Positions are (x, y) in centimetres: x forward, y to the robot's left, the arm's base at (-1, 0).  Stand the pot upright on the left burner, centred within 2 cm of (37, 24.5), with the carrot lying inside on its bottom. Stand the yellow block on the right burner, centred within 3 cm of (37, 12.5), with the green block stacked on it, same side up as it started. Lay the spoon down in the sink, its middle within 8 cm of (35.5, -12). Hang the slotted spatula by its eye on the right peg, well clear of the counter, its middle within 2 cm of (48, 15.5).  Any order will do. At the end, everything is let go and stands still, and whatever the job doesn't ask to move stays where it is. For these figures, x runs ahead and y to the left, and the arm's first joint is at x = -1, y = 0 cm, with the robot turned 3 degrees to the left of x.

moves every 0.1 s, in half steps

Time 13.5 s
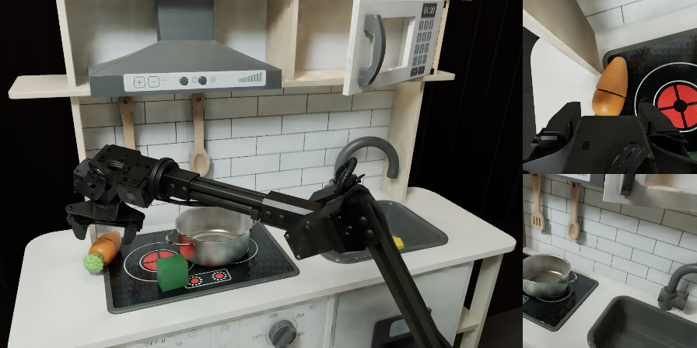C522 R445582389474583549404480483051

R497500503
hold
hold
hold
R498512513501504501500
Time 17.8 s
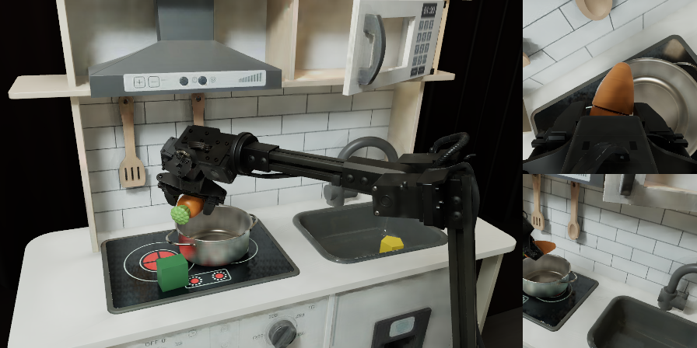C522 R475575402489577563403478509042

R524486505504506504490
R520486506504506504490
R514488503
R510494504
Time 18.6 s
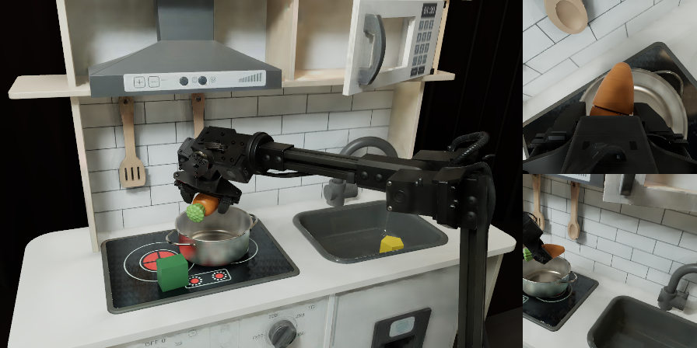C522 R480575404490576565404477513042

R503492503
R501492501
R500492500
R500492500
R500492500
R500494500
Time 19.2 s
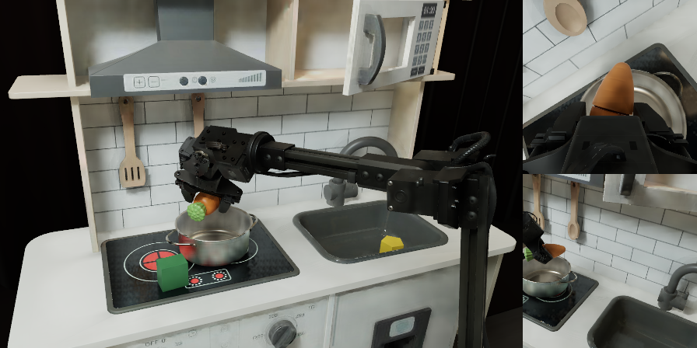C522 R480575404490575565404476513042

R500496500
hold
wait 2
R500524500500500497490
R499546501
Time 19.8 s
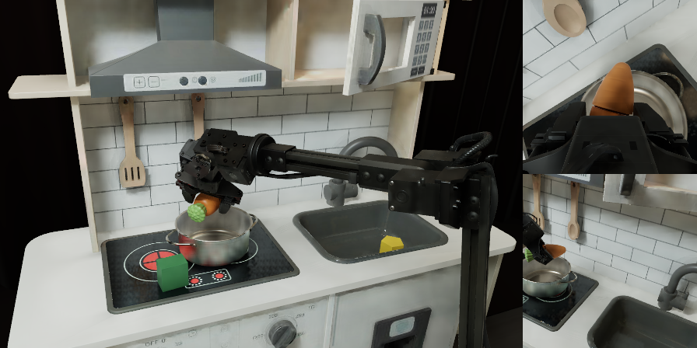C522 R480576405490574566404475513042

R499536499
R499536499
R497540500
R499540499
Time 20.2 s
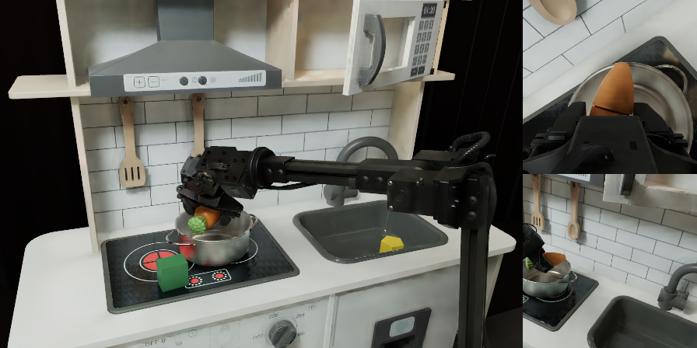C522 R480581404489574567404474513042

R499528499
R497524497
R494524497
R496528496496498496490
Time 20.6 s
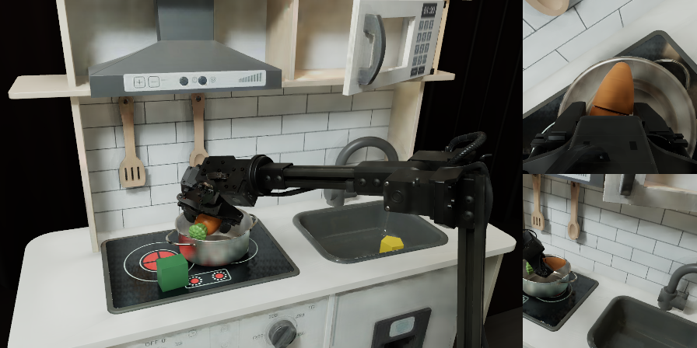C522 R480584404490574567404475513042

R494528497499496496490
R494528497
R496526496
R496522496
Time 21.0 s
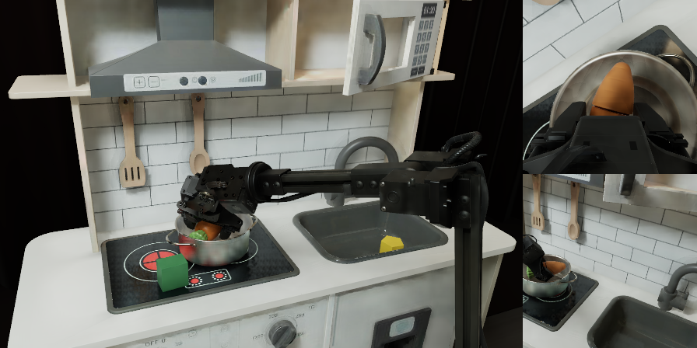C522 R480587405490574567404475513042

R497516497497498497514
R497512497497498497505
R497512497
R497512497
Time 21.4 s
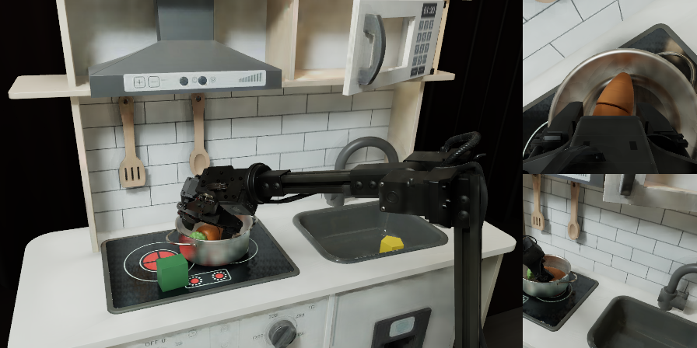C522 R480588405490574567404475513047

R497512497
R497510497
R499506499
hold
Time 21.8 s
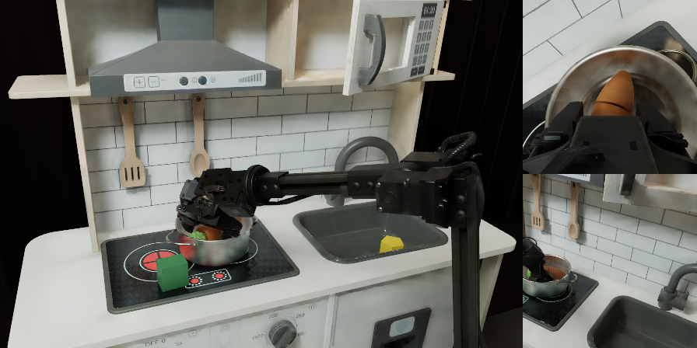C522 R480589405490574566404476513047

hold
hold
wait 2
R502468487
R505436476500500503500
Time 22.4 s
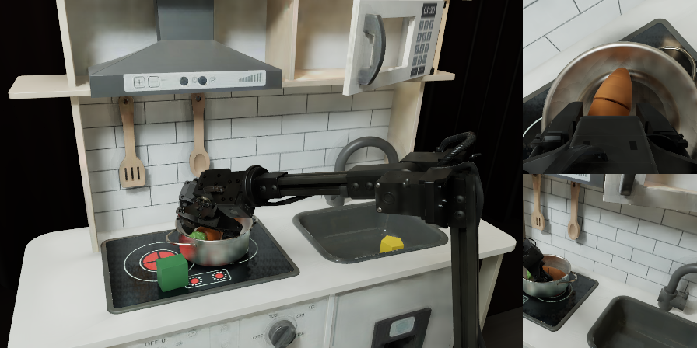C522 R480589404492575565403478513047

R513430476490504504481
R524432485480508505481
R528460495472510502490
R528480500469510500500
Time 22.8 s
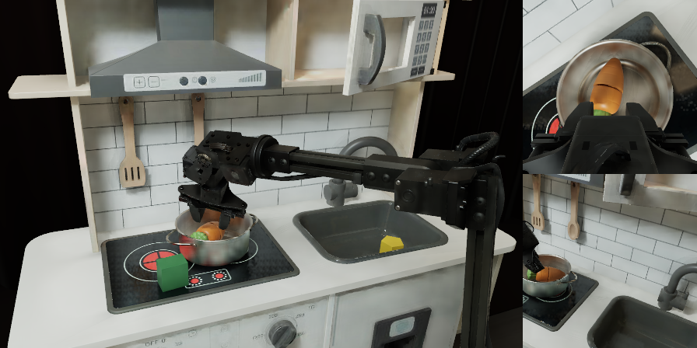C522 R482579398493584554403481517028

R532488505467512498500
R532488505469512500500
R532498505467512498500
R532502505467512498500
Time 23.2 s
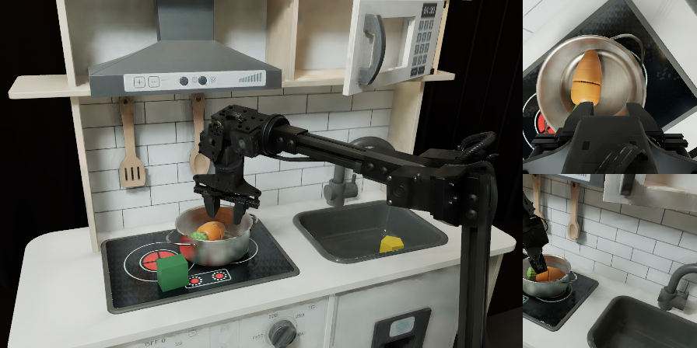C522 R488577397497595530405488528028

R530506505470512498500
R525508506475510500500
R521506505479508498500
R514502506489506500500
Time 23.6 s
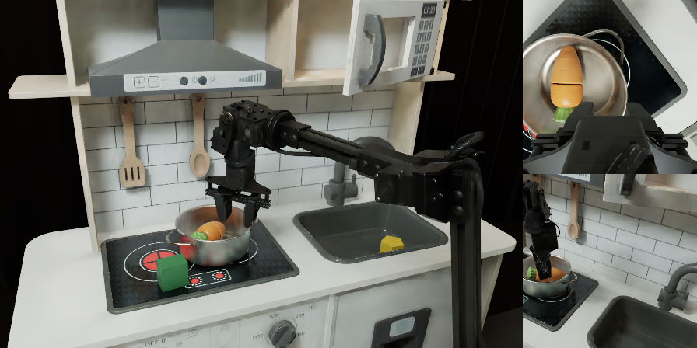C522 R492579397500599514406495534028

R513504504489506500500
R516502502484506501500
R518506502482506498500
R518504504484506498500
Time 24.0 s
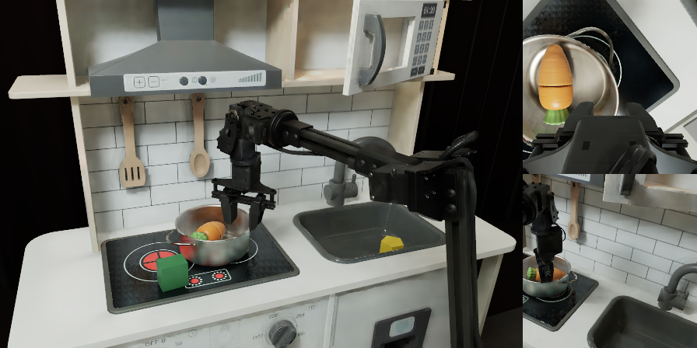C522 R494580397501600504407499537028

R511502506492504500500
R507500504
R504498501
R504498501
R503498503
R503496503
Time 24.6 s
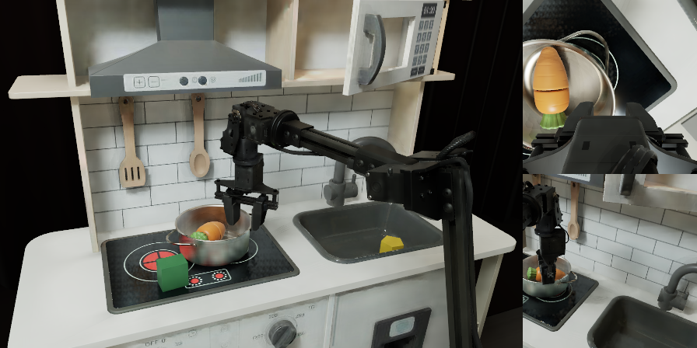C522 R495580397501600501407500538028

R504498501
hold
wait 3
R500514500
R500524500
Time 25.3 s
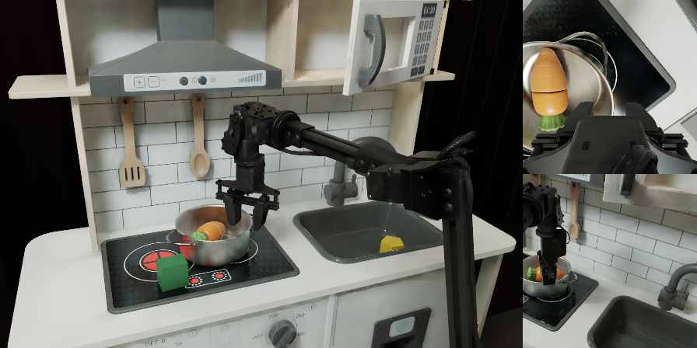C522 R496581397501600501408501538028

R501528501
R500518500
R500514500
R499516501
